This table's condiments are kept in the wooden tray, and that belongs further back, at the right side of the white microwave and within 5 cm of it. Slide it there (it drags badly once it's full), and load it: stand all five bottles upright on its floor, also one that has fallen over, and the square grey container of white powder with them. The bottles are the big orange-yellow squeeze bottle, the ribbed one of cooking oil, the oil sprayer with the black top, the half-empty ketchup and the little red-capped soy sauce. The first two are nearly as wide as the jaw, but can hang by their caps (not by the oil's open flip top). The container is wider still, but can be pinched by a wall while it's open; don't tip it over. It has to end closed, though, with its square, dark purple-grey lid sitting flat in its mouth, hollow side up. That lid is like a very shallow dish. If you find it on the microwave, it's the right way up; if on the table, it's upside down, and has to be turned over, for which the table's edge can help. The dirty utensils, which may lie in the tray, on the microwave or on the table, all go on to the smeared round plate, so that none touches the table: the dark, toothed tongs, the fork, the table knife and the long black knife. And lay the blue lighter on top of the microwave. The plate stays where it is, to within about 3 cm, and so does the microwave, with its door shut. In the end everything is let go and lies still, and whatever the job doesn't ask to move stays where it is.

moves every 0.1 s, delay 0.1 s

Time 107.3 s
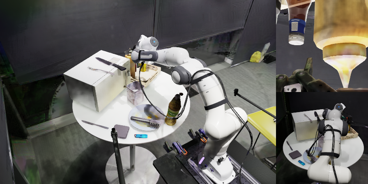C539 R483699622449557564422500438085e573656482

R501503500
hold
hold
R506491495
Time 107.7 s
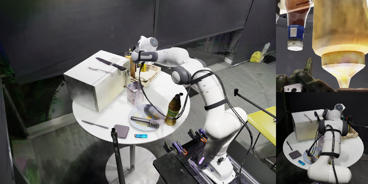C539 R483701622449559563422500437085e573655482

R511483489
R521468476
R530455465
R532449451501502496500
R532449440501503492500
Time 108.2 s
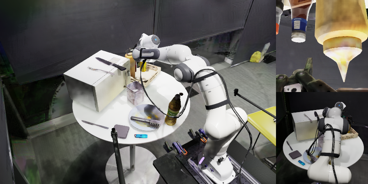C539 R487693619450559563422500438085e575648478

R526471435501504489460
R521494433500506488460
R519514435500506488460
R516518449500505491464
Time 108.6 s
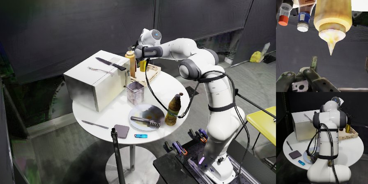C539 R492683604458562566420510440067e577633464

R515518452500504494474
R514515453499504496484
R513514449499504497494
R509509455499503498500
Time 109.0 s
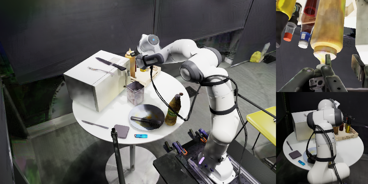C539 R495690592467567567419516444036e576627454

R506509453497501501500
R506510451495500503500
R506511448494500504500
R505507455495499504500
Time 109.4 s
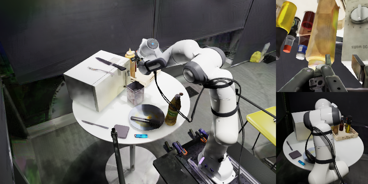C539 R497694580471570565417515446036e578623447

R503507452494498505500
R501508450492498506500
R501509446491497507500
R500506454492497506500
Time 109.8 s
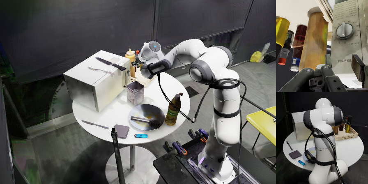C539 R498698569469574560417509445036e583619442

R498507452492497505500
R495509449491496504500
R492512445490495503500
R493509452491496502500
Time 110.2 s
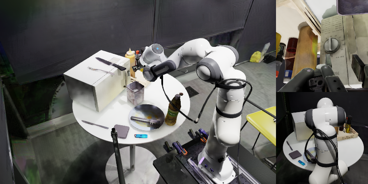C539 R499703558465577553418502443036e589616440

R492510453492495500500
R491512453492495498500
R490516451492494497500
R491512459494495497500
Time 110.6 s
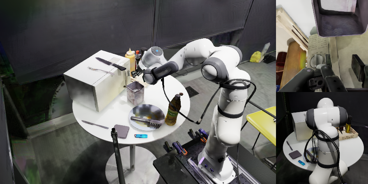C539 R497708546465582545420499440036e592615438

R490514465495495497500
R491514472496496497500
R490514476497496497500
R490513480497496498500
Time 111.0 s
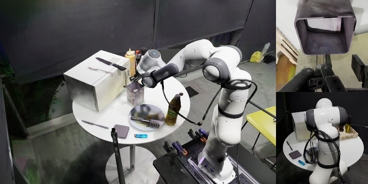C539 R495714537467586539423499437036e593614437

R490511485498497498500
R490510490499497498500
R491510493
R490509495
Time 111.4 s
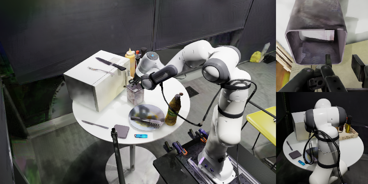C539 R494717533469588536424500435036e591615437

R490509496500498499500
R489508497
R489507497500497500500
R489504499
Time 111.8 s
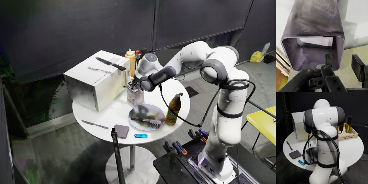C539 R493721531470589535424500435036e590615437

R490501500
R491498502
R491497503
R491497503
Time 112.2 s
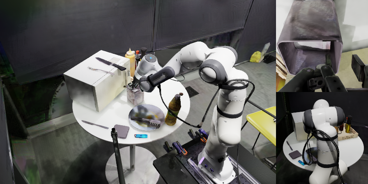C539 R493722530470589534425500434036e589616437

R491497503
R492497503
R494498504
R497499504
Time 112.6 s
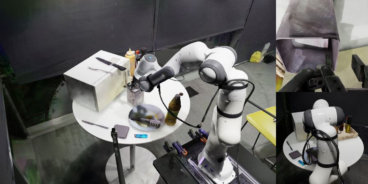C539 R491721530469589534426500433036e588616437

R499500503
hold
hold
hold
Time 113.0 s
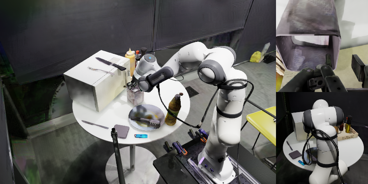C539 R491721532469588535426500433036e587616437

hold
R498506501
R496512504500499500500
R494519507
R492524510
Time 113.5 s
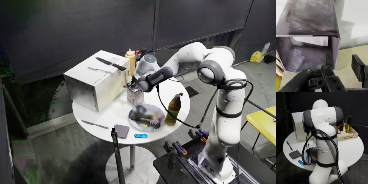C539 R490723532468588535426500433036e586617438

R492523511
R492520510
R492516509
R493514508
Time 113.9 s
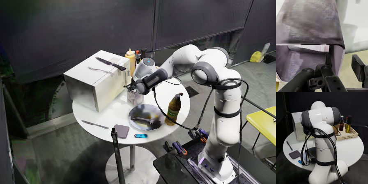C539 R488730534468588534426500433036e581619440

R495508506
R497504504
R498501502
R498499501
